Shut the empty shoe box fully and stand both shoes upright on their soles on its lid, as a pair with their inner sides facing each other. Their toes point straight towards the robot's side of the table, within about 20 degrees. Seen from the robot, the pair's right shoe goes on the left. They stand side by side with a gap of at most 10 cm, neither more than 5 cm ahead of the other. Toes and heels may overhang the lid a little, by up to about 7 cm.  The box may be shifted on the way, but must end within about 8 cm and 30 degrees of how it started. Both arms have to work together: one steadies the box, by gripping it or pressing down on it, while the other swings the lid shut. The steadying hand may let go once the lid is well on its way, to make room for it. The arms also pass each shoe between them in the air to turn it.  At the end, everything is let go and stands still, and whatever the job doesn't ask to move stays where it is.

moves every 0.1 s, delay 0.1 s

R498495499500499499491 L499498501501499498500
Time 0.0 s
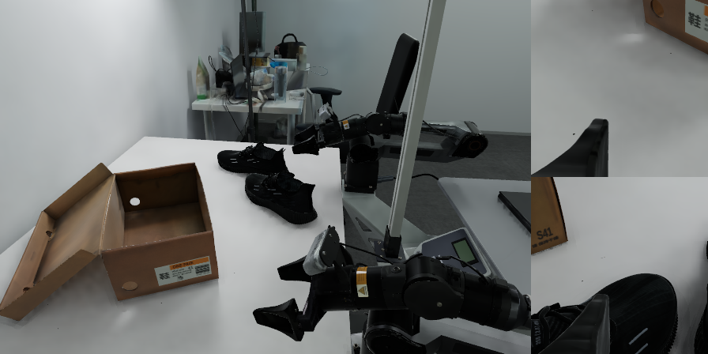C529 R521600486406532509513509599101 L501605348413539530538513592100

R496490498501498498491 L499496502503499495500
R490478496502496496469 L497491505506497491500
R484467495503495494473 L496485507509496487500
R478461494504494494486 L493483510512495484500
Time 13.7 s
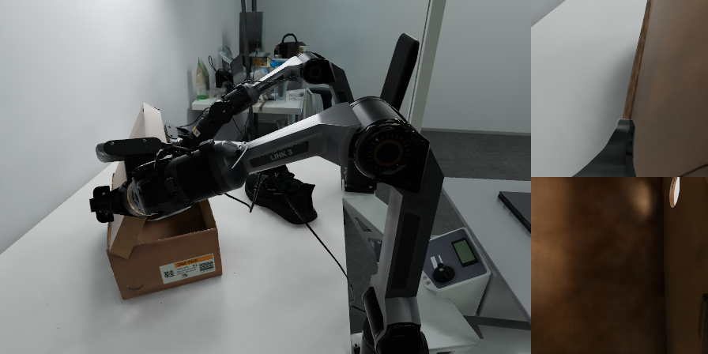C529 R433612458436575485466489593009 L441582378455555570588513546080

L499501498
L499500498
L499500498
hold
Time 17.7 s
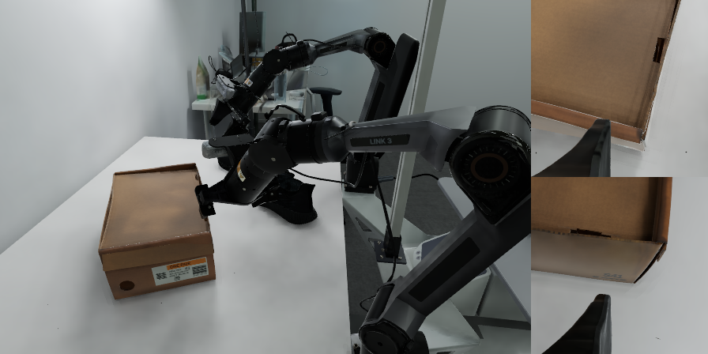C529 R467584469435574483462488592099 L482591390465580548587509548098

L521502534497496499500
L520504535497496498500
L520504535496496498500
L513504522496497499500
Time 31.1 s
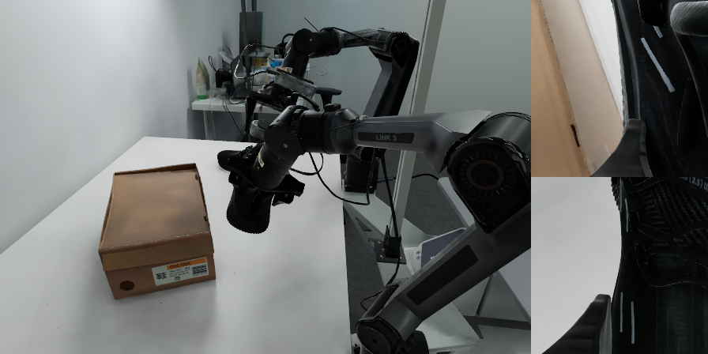C529 R502571426469574440406467508099 L494589397477581553593534489071

R492525481499503499500
R490532480500503498500
R490532482501502497500
R492527487501502497500
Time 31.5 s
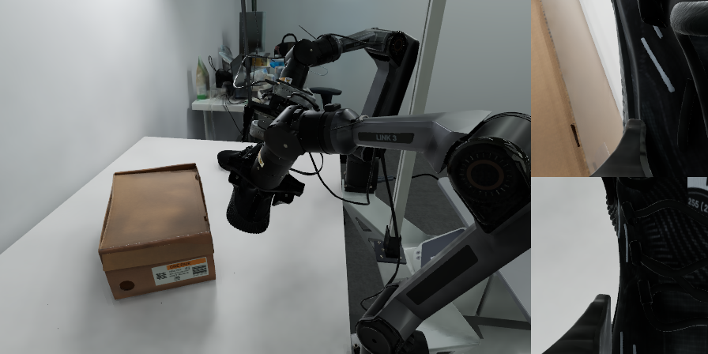C529 R500576419466572439407465510099 L494589397477581553593534489071

R493524489501501497500
R494522491501501497500
R496520492501501497500
R497518493501501497500
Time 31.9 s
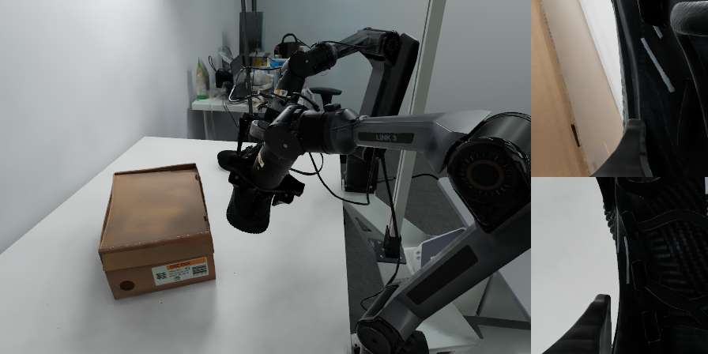C529 R497581416466572440407465511099 L494589397477581553593534489071

R498517494501500497500
R499515496501500497500
R499515496500500497500
R499515495500501497500
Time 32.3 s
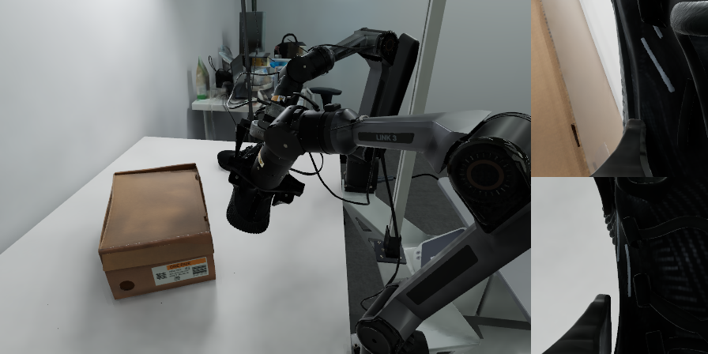C529 R496583414466573440407465511099 L494589397477581553593534489071

R499515495500501497500
R500514497501500497500
R501512499501500497500
R502511499501500497500
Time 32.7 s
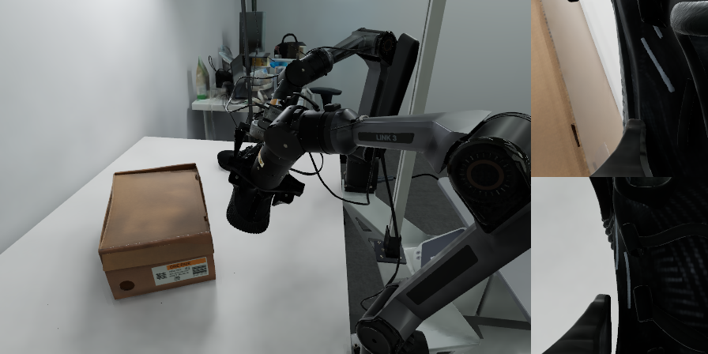C529 R495585413466572440407465511099 L494589397477581553593534489071

R502510499501500497500
R502510499500500497500
R502510500500500497500
R502508500
R501505500
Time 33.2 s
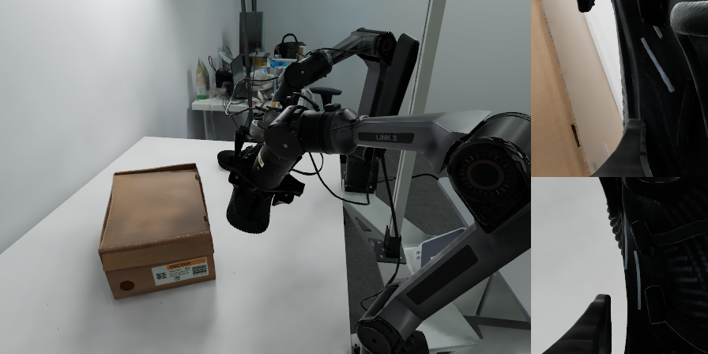C529 R495587412467573440406467511099 L494589397477581553593534489071

hold
hold
hold
hold
R500500501500501500460
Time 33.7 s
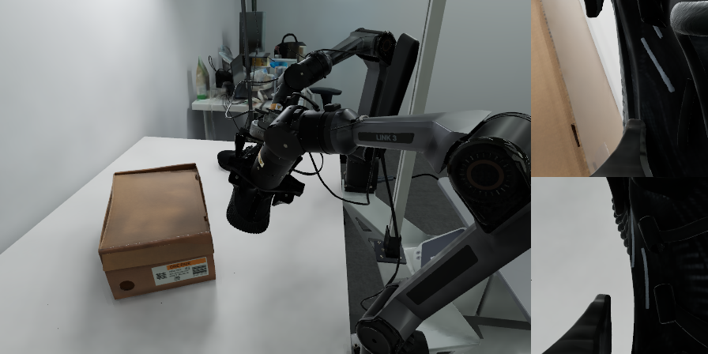C529 R496587412468573440406467511099 L494589397477581553593534489071

R500500501500500500460
R500500501500500500466
R500500500501500500466
R501500500501500500466
